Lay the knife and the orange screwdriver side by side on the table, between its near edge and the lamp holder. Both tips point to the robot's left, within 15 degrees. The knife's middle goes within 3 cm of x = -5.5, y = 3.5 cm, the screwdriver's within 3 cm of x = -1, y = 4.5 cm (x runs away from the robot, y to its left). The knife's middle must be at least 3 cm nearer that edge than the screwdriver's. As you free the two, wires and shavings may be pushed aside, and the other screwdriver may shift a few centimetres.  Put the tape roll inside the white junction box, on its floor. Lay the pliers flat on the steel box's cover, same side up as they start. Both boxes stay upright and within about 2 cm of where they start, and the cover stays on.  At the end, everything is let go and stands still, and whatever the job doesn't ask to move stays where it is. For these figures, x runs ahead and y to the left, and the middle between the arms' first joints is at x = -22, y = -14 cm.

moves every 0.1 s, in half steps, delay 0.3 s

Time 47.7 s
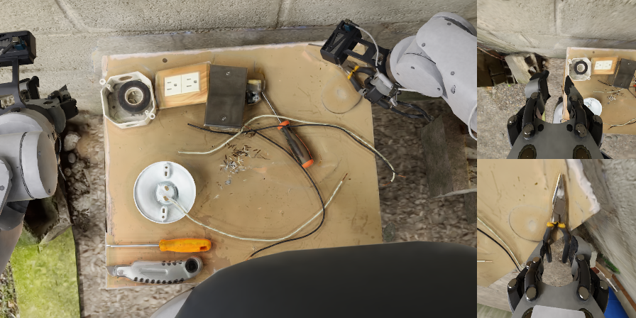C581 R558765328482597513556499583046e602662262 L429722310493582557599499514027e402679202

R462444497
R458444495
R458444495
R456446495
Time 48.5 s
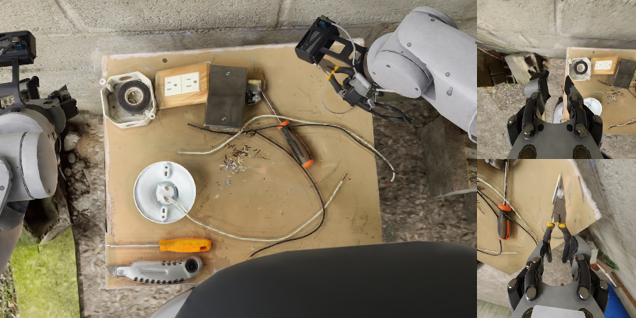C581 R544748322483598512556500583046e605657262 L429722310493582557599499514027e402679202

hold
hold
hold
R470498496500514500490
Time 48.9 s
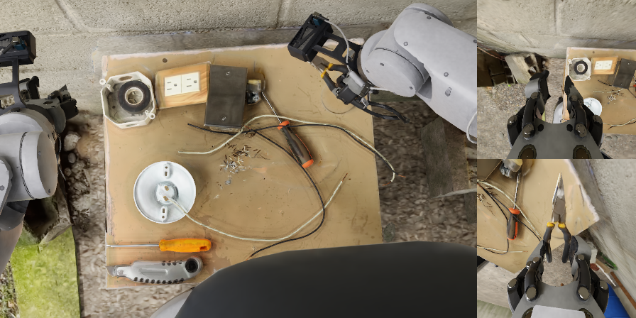C581 R543746323482598513556499583046e604657263 L429722310493582557599499514027e402679202

R443498490500528500490
R417498480500530502490
R415498480500530502490
R439498486500518502490
R439498486500518502490
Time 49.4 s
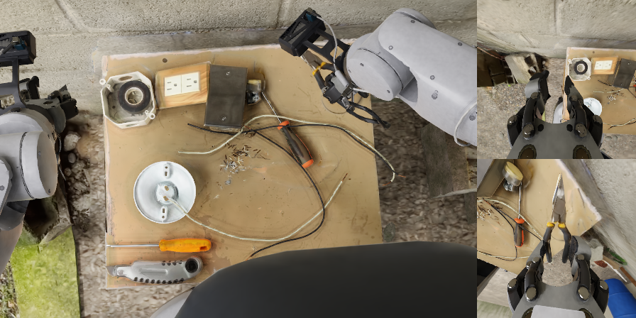C581 R535746322486598517570498572046e601659264 L429722310493582557599499514027e402679202

R433500485500528500490
R439500484498518502490e460526501
R439500484498518502490e456526499
R437500488500530502490
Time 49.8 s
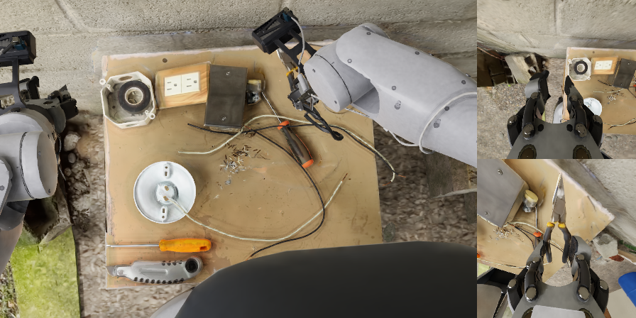C581 R524746320489597520582498557046e593663265 L429722310493582557599499514027e402679202

R441498486500520502490
R439498486500520502490
R435500487500530500490
R441500486500518502490
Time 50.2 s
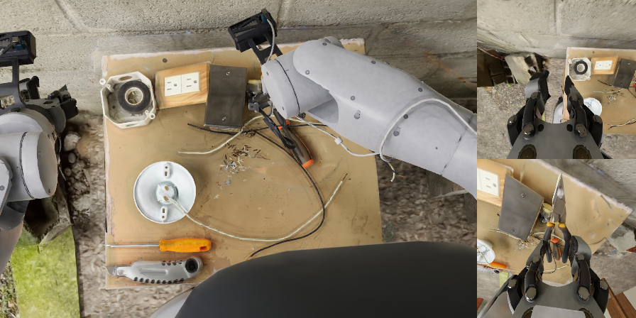C581 R513746317491597521590499544046e583667266 L429722310493582557599499514027e402679202

R445502486500516502490
R455506491500524500490
R449506488500520502490e445524482
R467504492500510502490e467522484
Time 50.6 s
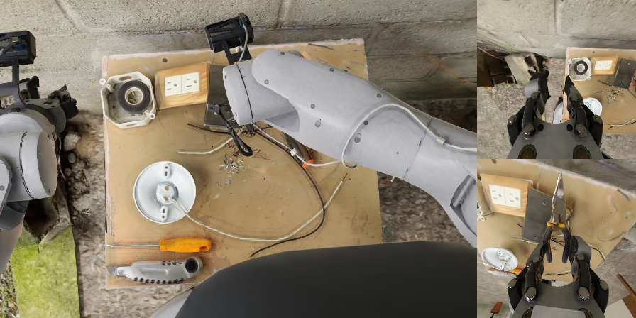C581 R504746316496597522596498528046e574669265 L429722310493582557599499514027e402679202

R479514488496506502490
R486520493498504502490
R486520495
R488516495500502500490
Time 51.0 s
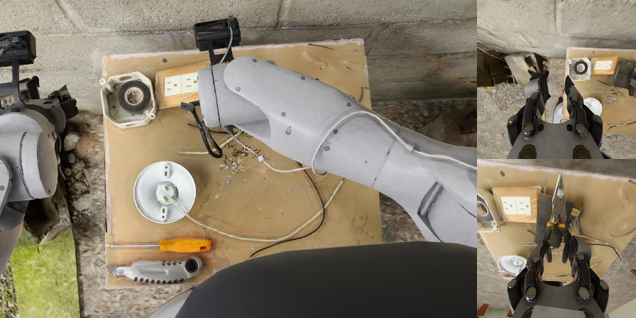C581 R497747314497597522598498519046e567672263 L429722310493582557599499514027e402679202

R488514495500504500490
R488512495e481516485
R490514495e481518483
R489514491
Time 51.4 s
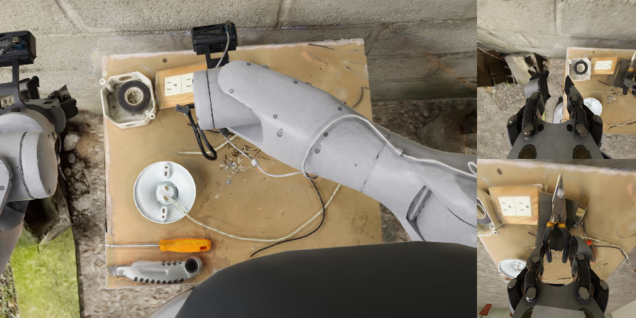C581 R495751314498597523599499517046e564674262 L429722310493582557599499514027e402679202

R490508493
R494502498
R496500500
hold
